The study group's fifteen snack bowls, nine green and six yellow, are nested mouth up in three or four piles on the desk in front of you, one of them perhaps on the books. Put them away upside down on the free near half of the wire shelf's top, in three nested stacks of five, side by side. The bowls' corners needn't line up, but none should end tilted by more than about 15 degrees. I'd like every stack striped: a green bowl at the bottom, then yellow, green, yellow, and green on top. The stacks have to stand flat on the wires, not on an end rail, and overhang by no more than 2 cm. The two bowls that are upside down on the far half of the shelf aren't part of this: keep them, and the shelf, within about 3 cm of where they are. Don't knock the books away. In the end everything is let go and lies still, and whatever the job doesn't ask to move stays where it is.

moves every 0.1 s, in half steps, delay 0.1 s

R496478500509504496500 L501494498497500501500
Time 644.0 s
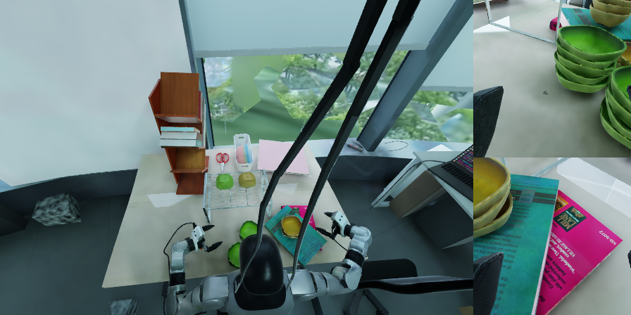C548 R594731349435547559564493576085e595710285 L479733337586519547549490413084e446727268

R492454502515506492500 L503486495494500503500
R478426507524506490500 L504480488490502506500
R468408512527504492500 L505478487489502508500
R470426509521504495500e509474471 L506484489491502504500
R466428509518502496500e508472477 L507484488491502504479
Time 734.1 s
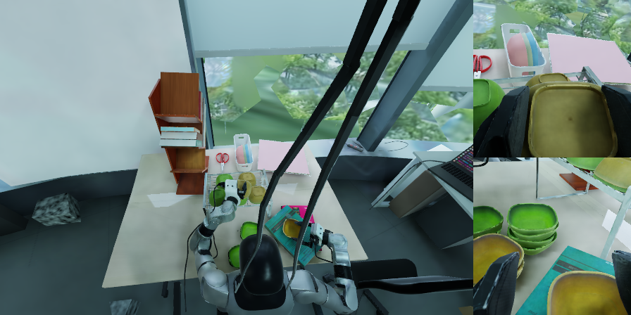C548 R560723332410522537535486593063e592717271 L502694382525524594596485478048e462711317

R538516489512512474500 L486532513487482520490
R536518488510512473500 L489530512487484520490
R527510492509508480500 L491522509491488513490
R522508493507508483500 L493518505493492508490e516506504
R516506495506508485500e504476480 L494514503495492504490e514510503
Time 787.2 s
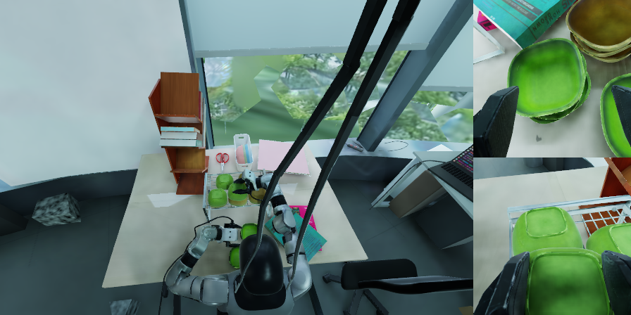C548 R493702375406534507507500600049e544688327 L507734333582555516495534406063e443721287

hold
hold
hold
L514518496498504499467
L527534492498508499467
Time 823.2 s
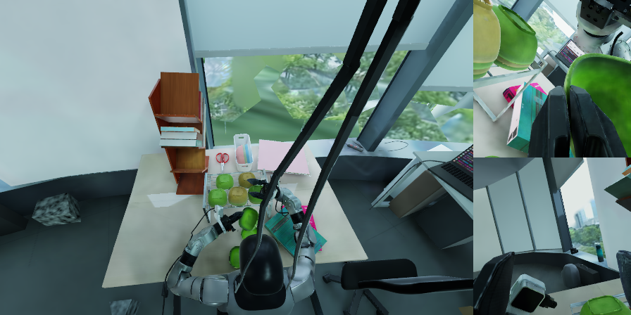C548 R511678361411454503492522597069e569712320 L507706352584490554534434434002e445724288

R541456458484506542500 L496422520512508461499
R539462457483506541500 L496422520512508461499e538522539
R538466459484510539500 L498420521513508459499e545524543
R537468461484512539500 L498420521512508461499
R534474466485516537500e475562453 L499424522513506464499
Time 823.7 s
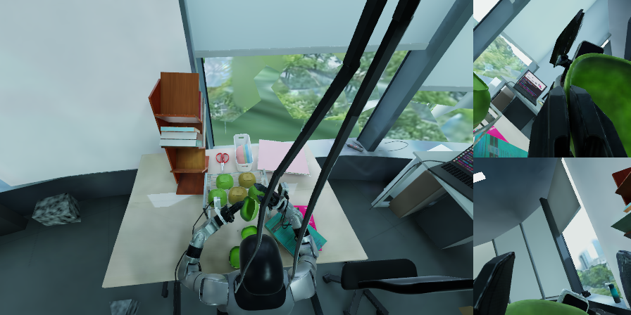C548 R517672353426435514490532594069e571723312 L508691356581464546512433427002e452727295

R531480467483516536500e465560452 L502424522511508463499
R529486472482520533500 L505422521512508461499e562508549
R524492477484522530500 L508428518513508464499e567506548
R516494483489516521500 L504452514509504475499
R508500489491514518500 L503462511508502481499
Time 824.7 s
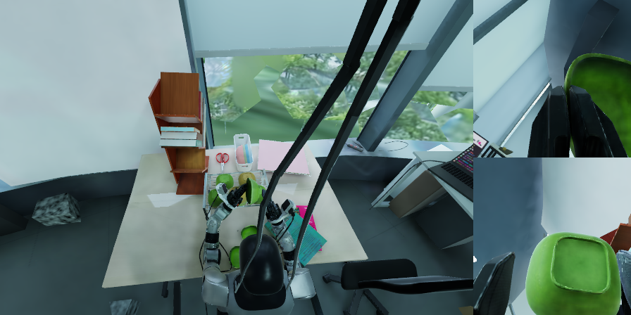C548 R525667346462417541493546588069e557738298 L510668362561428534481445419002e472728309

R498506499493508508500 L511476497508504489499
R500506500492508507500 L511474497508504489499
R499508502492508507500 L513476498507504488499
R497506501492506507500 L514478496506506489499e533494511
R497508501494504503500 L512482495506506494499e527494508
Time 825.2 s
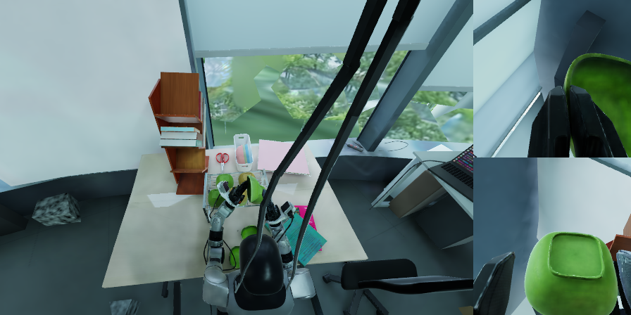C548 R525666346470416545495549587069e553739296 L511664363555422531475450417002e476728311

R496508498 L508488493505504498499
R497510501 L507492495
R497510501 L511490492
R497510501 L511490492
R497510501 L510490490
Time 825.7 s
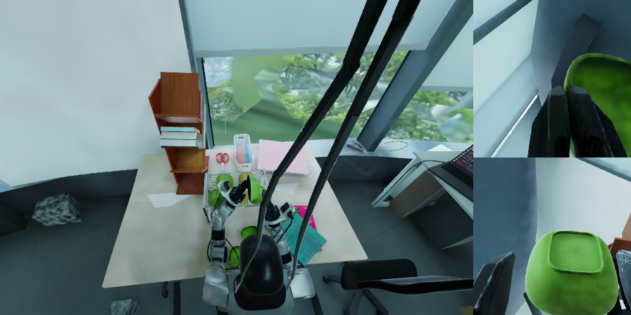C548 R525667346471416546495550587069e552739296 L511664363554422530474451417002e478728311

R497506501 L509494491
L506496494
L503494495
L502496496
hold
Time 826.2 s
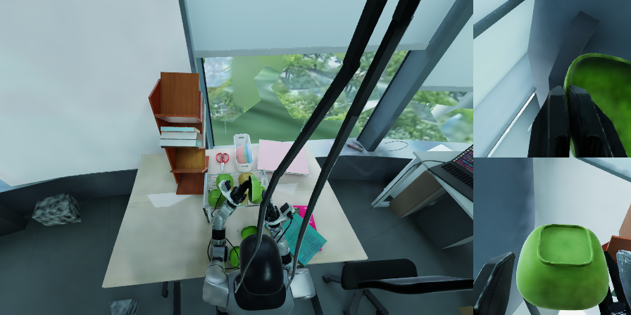C548 R525667346471417547495550586069e552739296 L513663362555421528473451417002e479727312

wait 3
R492484507500498500500
R484468517498494499500
R479458523499492497500
R481464526497492496500
R486470526496494498500
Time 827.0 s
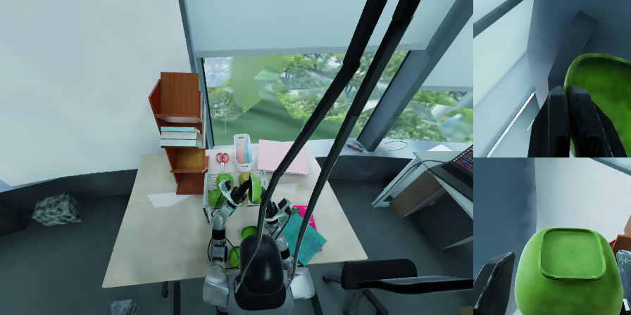C548 R521661348468417546493550586069e551736302 L513663362555421528473452417002e479727312

R488472523495494497500
R491478520496494500500
R492480514
R495488509497496501460
R499492506500498500460
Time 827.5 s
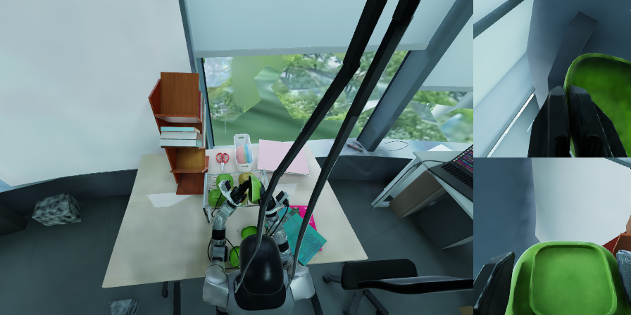C548 R520657352467419547492553585057e550733308 L512662362554421528473452416002e479727312

R500494500502498501460 L502504501
R495494497503496499460 L502504501
R496494495503496499460
R496494495503496499460
R496496495
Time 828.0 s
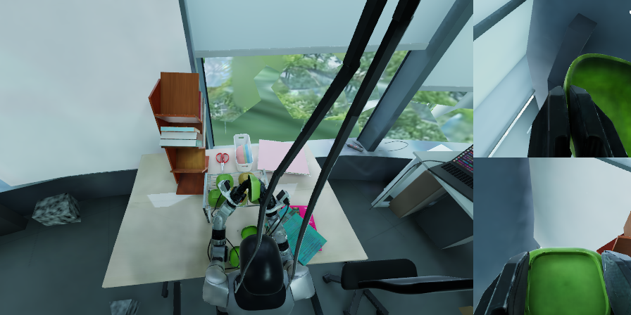C548 R520657353467419548491553584049e550733308 L512662362553420528473452416002e479727312

R497496496
R497496496
R497496496
R500498496 L504502502
R499498497
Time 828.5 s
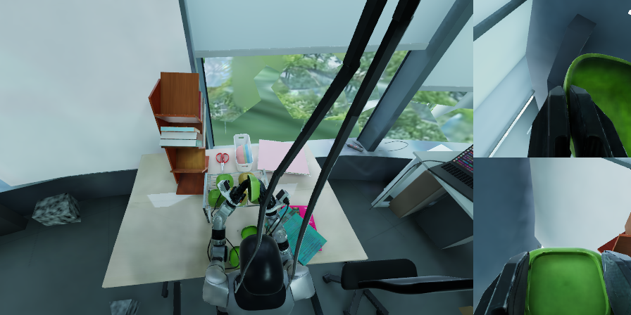C548 R520656353466419547491553585049e550732309 L511662362553420528473453416002e478727312

R499498497
R501498498
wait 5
R501498498 L500502500500500500528
R504498497 L497504501500500500528
R509502505499500497490 L489510494501502503520
R514508512496502495490 L476512489503500506500
R515512519500502484490 L478524481507504520500
R511514522504500475490 L479528475510508528500
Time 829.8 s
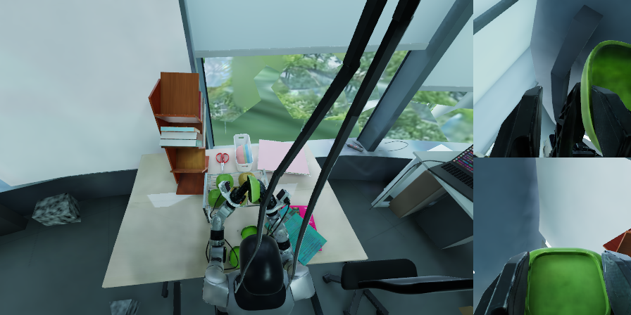C548 R520656351461418542491549586049e553731310 L513667362562426528476449418030e475727311

R504520531506500464490 L484536471512512536500
R498524538505500462490 L490542467511514538500
R492528541505500457490 L497550464511514538534e459490492
R491530543505502457490 L500554462511514538534e466492491
R486534547504502459490 L503558461513512539521
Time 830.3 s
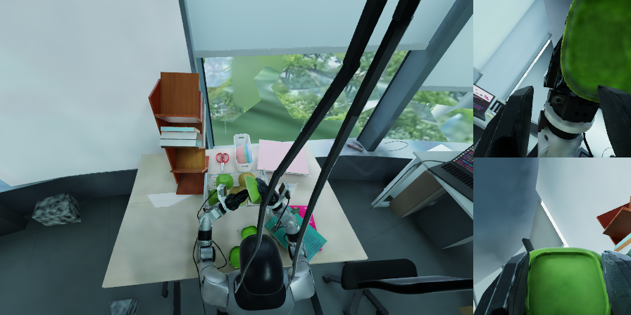C548 R516659354435431532501541591049e564724314 L514680355584449516483446418060e464725309

R485536549506502460490 L504560459515512540500
R480542550505504457490 L510564456515512540500
R479544552505506457490 L512564457513512539500
R489534542502508471490 L505538469512508525500
R488534543502508471490 L507536470512510525500
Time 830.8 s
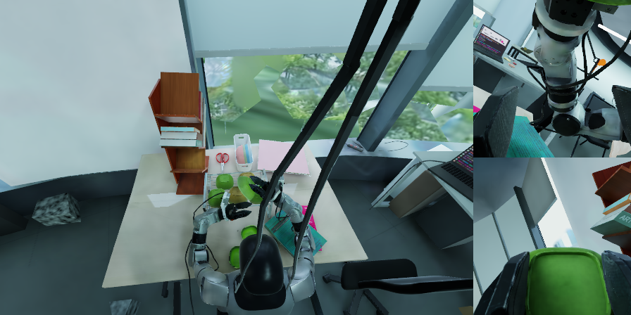C548 R509665360417450524508532594049e568714319 L517697347597477506492446416063e458724306

R485536544504508468490 L509544466514510528500
R492530541504508472490 L506538472512508525500
R491538543504508472490 L509540471512508525500
R487540545506508467490 L512546470512510529500
R492532541505508473490 L507536474513508523500
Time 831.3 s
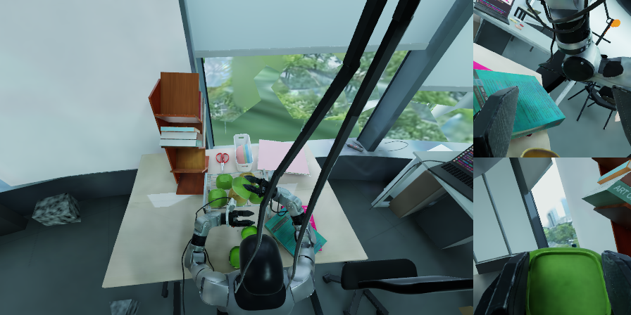C548 R503672364407469519511524596049e567707323 L521709340600500497498449414063e456724305

R491538543504508471490 L509538475512510525500
R488544543505508466490 L511546472513510530500
R493532539505508473490 L507532479512508525500
R493540539504508472490 L509532480512508525500
R489544537506506467490 L510536478513510530500
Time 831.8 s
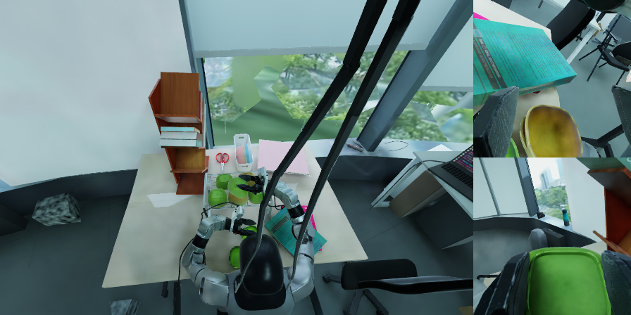C548 R498680369402490516514517598049e563699326 L524721334597522490502452412063e454722305

R485550540508506459490 L511546476513512539500
R490554540508506459490 L510544478513512539500
R499538536505508473490 L505526487509508525500
R504534531506508476490 L505518491509508521500
R504530527508506477490 L505510496509508521500
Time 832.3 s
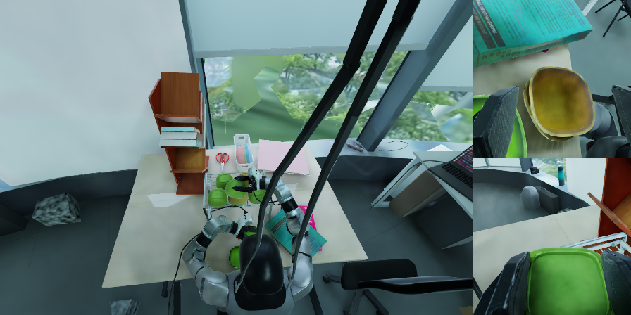C548 R493690372402515513515509599049e558693328 L526732329586548484506458410063e456719308

R503528524509506475490 L505510496509508521500
R506520523507506483490 L501504498507504513500
R509516521504508488490 L502498501506504510500
R507512520505506491490 L503492504507504508500
R508512518505506491490 L503492504507504508500e500472516
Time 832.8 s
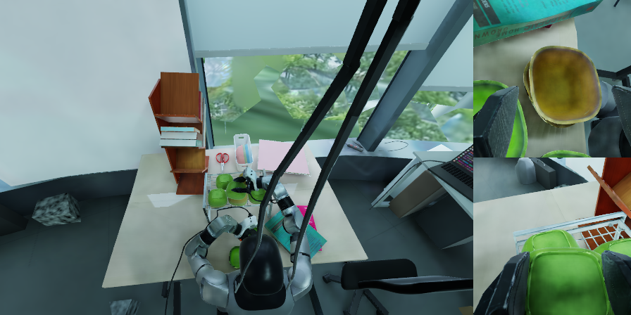C548 R492696373405529512514504599049e554690328 L526736327576562481507462408063e458716312

R508510518507506492490 L500494504507502508500e497470514
R508512518507506492490 L501492503505504507500
R505508516506506494490 L506488501504504505500
R507502517505506496490 L504486505
R509496516504508500490 L504484505
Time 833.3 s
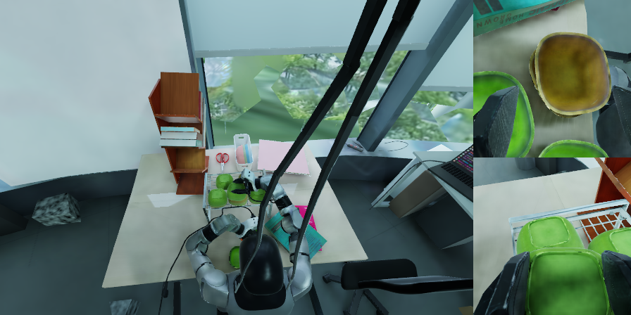C548 R492699374407535511513502599049e552690328 L526739327569570482509467406063e458712314

R508494515505508503490 L503482506501500494500
R509494514505508503490 L505480507502500492500
R509498516504508502490 L505482507502500492500
R509496514501506503490 L503488506
R504498509 L500494504
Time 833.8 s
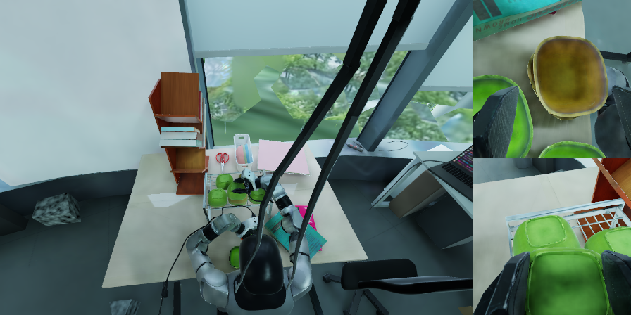C548 R493699375407535514515501599049e552689328 L526737328571568481508466406063e459712315

R501496503 L498498504
R498496499
hold
hold
hold
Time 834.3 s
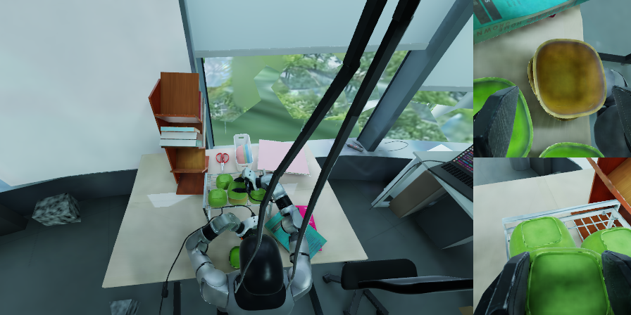C548 R493698375407534515516500599049e552690328 L526736328571568481508466406063e459712315

L512514504500502500467
L523528508500502500467
L528540511500504500479
L528542511
L525544509501504498500
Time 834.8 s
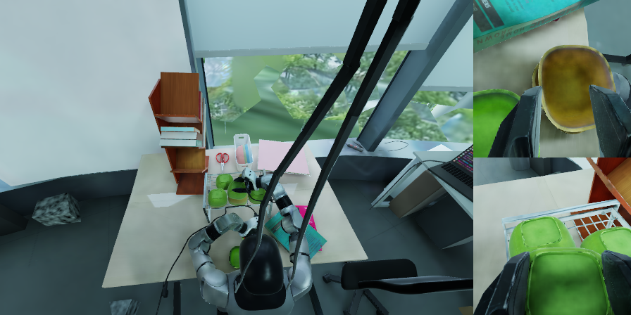C548 R493698375407534515516500599049e552689328 L530741330571567480506466406031e461713315

L524540506
L514528503
L513524500498504499500
L510522499
L512522499
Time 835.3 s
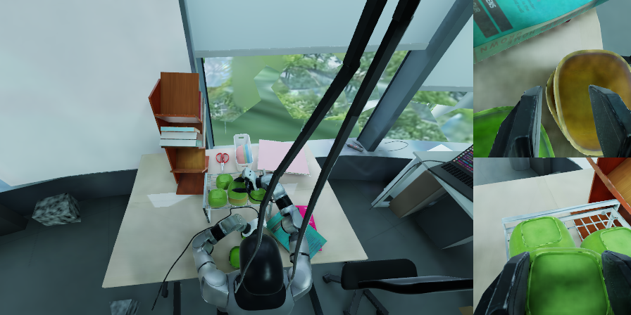C548 R493698375407534515516500599049e552689328 L534747331572566479503467406031e464715316

L508516498500502500500
L507514495498504499500
L507516495
L509516496498504499500
L509516496
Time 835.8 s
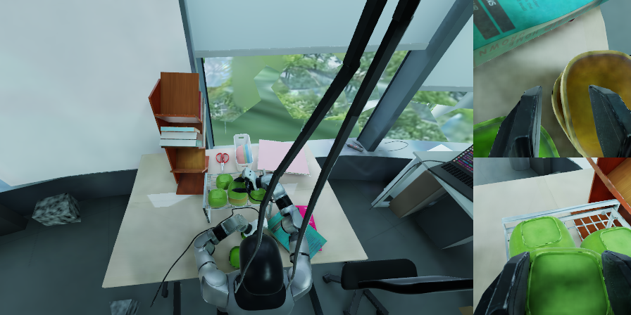C548 R493698375407534515516500599049e552689328 L536749331572566478502466406031e466716316

L508514493
L506510494
L504506493
L501504494
L501504494
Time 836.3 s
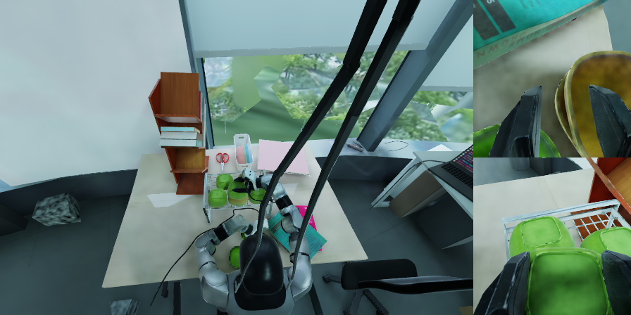C548 R493698375407534515516500599049e552689328 L536751331572566478502466406031e466717316

L501504494
L503502495
L503502495
L502502496
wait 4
R502516501 L498500499
R502530501
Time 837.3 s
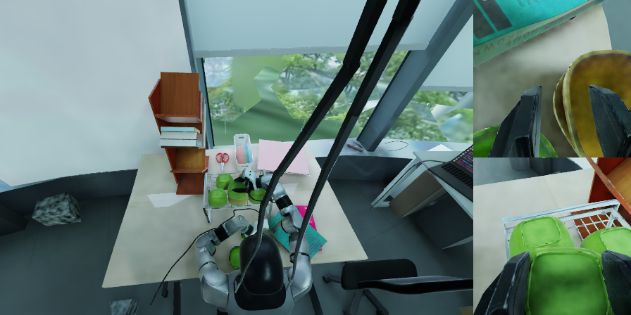C548 R493699376407534515516501599049e553690328 L537751331572566477501466406031e466717316

R500534500 L496500498
R498528499 L496502500
R498524499 L496502500
R498522499
R497516501
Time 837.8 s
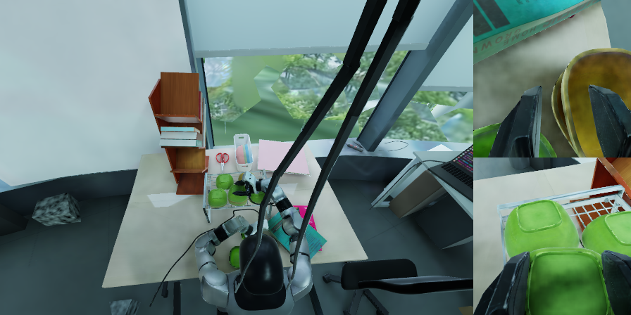C548 R493706376407534515516501599049e554694328 L536751330572566477501466406031e466718315

R497514501
R498510499503500499522 L497502501500500500470
R500508500501500498522 L498502499500500500470
R498502499500498500519 L500500500500500500484
hold
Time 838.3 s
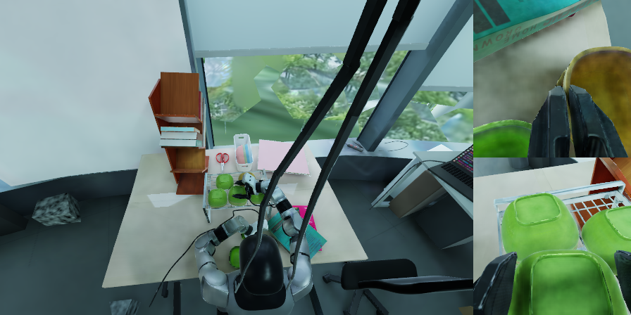C548 R494708376407534516517501599069e554696328 L536751330572566477501466406002e466718315

R496498498
R496496498
R496498498
R496478498 L500470500
R498460499 L499440502
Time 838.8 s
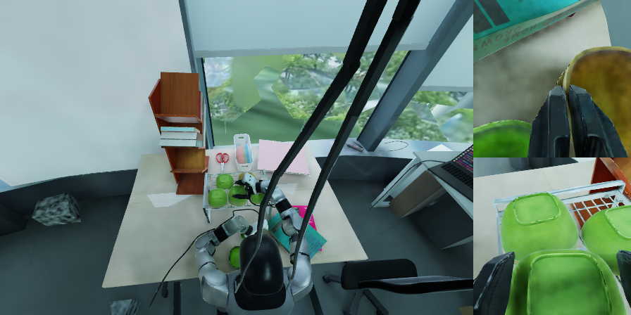C548 R493707376407534515516500599069e555695328 L536751331571567478502467406002e465717315

R506454497497504510500 L497422501499498490499
R517458498495506522500 L494426499495494479499
R525454491493506539500 L485424503492490468499
R528450486491506545500 L478416507490490460499
R520460488494504533500 L486438506493494471499
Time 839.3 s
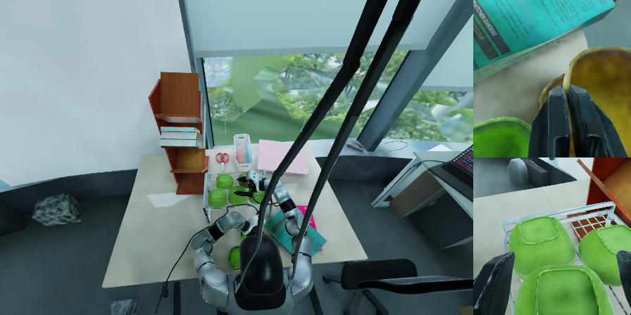C548 R497698375404520518519505598069e559696327 L533736332581555480502463407002e462715315

R521456482495502531500 L485434508496494470499
R530460482493504535500 L479428509494492469499
R535464482494504533500 L476432510494492469499
R534458480495504534500 L477428513495494468499
R538456475494504536500 L474424515495492468499
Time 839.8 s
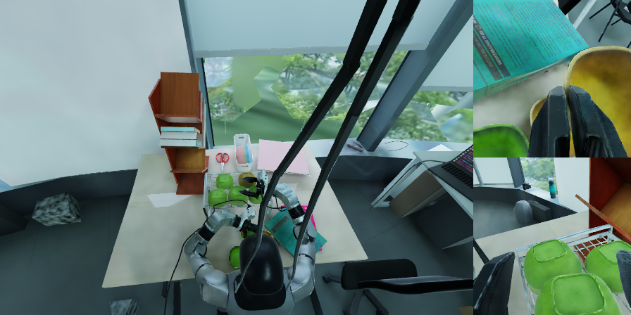C548 R503691372402500521520512597069e568703324 L529722334591537483499459409002e456715312

R540460476495504534500 L472426519496492470499
R538456473497502535500 L471424521495492468499
R540458472496504537500 L469422524495492468499
R540460472495504534500 L469426524496490469499
R539460469494504536500 L468426526496490469499
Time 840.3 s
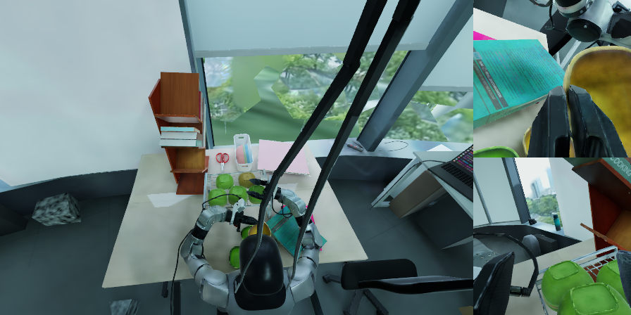C548 R511685367406479525520522596069e574710318 L523707339598517489497457410002e454713310

R540460467496504537500 L469420529496492466499
R539464469495504534500 L470428530496492469499
R537464465496506537500 L472426530497492467499
R536466463495506538500e501548464 L471422532499492463499
R530472469495504534500 L476430528499494468499
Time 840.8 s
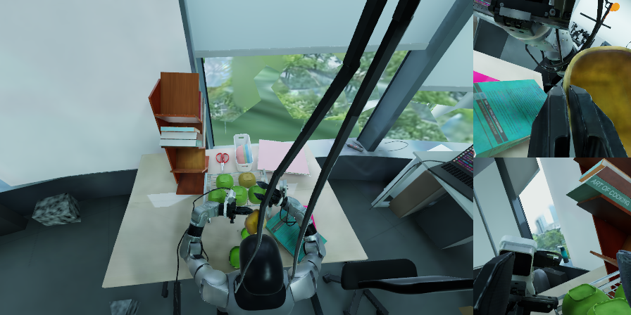C548 R518679360414457529517530594069e577718311 L517692346600494495493456411002e454712311

R530470466495504534500 L478430532500494466499
R531474464493506537500 L479428534499494463499
R523480469495504531500 L483442527501496469499
R521478470494506533500 L484442530500496466499
R519482469490506535500 L486440534501494464499
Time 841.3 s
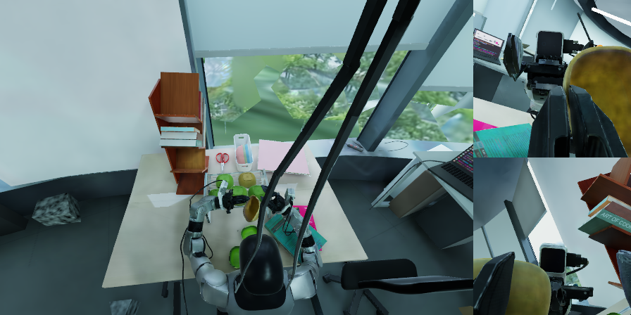C548 R523674353428440533512536592069e574728305 L513680352596472500487458410002e457711314

R514490474491504529500 L488448526500496470499
R511488476494504528500 L489456524502496471499
R507492479492504527500 L493458521502496471499
R504496480492504527500 L498458521503498470499
R500498484491504525500 L497462519502496471499
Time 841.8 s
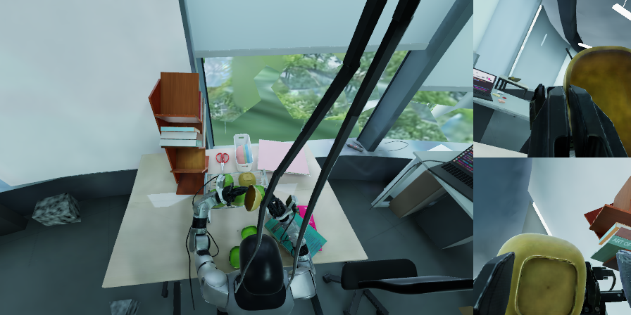C548 R525670348444426538505543590069e568734300 L512671358589454502482461410002e461711316

R497500489492504523500 L499468515503498474499
R494502490491504520500 L498472512503498477499
R495504493491502516500 L499476511502498479499
R494506494494502511500 L500482504503500486499
R493500496492502519500 L503478504503500477499
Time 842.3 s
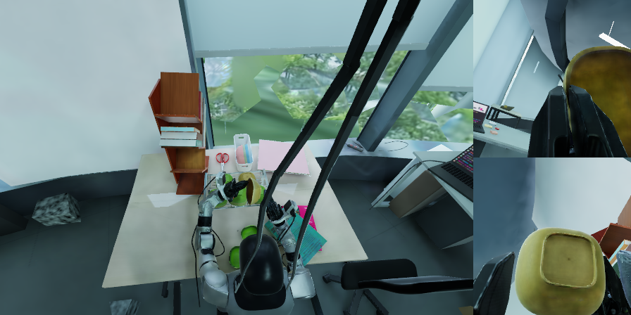C548 R526668346459419542500546589069e559738297 L512665361579438504477465409002e466713318

R492496498490504531500 L503474506503498465499
R494498499491504525500 L503478504502498471499
R492504498493502508500 L497488501501498485499
R491510500 L497494496
R492508498 L503496495
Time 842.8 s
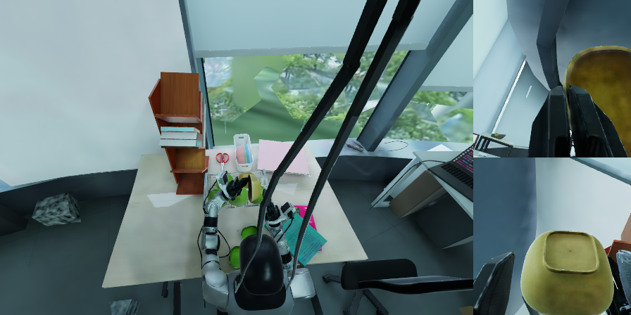C548 R526666346472416546496549587069e552739296 L512662363569428505474469409002e470715318

R492510498 L504496493
R494510499 L505498496
R496508500 L505498496
R496504500 L504500497
hold
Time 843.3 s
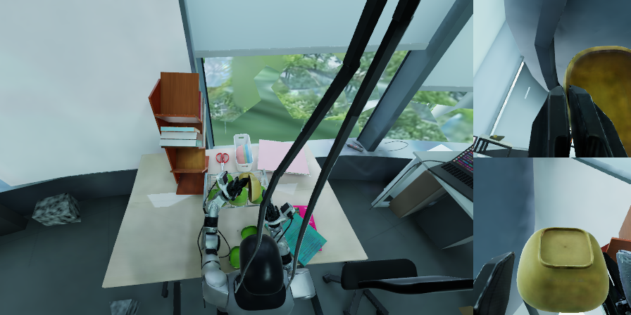C548 R525667346471417547495550586069e553739295 L512662362568427504473470409002e471715318

hold
hold
hold
R493484510501496498500
R483468518501494498500
R478460524499490497500
